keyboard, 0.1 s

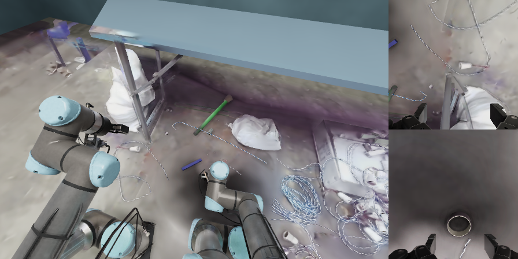R 122 920 362, 0 97 26, -100 0 1, 71. L -328 560 428, 0 88 47, -100 -2 3, 88. Camera 979, 2 78 62, 100 -2 0

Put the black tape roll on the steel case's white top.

R> f4
